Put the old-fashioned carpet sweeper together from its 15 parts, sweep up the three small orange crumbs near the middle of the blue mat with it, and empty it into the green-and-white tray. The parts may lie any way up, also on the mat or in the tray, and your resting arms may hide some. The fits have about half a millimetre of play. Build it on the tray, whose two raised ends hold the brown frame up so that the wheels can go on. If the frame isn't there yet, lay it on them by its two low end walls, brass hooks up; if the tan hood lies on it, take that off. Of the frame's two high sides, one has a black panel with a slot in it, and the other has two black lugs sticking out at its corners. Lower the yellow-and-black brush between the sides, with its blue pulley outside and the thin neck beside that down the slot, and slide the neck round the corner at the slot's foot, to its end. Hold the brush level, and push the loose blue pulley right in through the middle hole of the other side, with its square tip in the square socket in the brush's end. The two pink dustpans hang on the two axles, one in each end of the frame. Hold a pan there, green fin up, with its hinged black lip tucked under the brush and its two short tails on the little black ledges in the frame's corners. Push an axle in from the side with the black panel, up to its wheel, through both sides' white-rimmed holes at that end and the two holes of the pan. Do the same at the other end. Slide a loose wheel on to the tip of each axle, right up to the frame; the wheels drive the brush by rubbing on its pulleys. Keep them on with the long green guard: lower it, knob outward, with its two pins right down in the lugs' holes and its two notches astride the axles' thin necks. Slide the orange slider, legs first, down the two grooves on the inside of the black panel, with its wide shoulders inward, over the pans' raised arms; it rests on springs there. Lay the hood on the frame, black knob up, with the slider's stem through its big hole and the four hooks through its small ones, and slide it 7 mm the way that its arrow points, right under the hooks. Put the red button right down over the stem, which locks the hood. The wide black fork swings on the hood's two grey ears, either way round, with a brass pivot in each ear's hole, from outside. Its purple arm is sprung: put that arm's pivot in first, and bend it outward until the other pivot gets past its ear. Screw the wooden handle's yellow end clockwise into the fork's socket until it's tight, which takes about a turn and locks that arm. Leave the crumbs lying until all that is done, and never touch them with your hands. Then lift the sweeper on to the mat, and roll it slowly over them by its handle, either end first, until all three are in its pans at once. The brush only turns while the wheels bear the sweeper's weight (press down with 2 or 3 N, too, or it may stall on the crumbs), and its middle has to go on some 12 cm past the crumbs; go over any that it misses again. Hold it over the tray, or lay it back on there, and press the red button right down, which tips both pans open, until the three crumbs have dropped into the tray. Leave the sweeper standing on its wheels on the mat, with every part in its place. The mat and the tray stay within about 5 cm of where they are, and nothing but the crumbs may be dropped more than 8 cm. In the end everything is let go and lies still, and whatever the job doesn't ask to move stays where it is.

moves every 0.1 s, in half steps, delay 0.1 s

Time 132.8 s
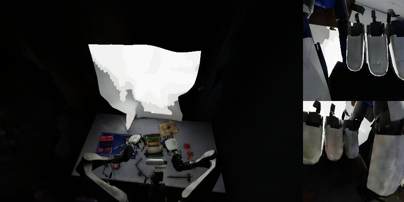C551 R530783363421552532505557418015 L488785360595531506493501600031

R514500509510504499490 L482498513504496504500
R512500510 L485496511
R512500510 L495496507
R514500509 L500498503
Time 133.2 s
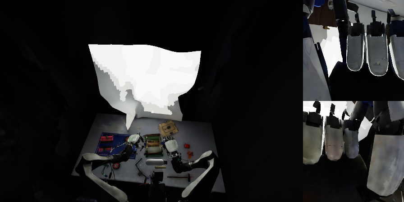C551 R530783363420549535504562421015 L485785362594534508492500600031

R514500509
R511498506
R510500508
R508498506
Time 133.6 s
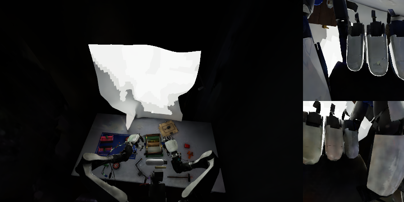C551 R530783363420549535504562422015 L485785362594534508492499600031

R507498505
R506498503
R506498503
R506498503
R504498502
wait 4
L492502500
L480504499
L483504499500500500467
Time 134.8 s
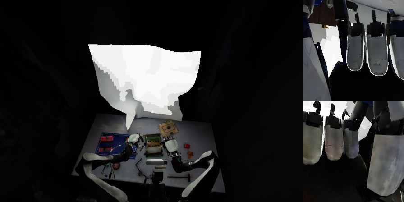C551 R530783363420549535504562422015 L485785362594533508492500600031

L486504502500500503467
L496502501500500503480
hold
hold
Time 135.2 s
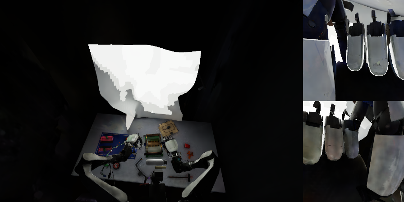C551 R530783363420549535504562422015 L483785362594534508491499600000

hold
hold
L508500500
L516498499
L521498500500500497500
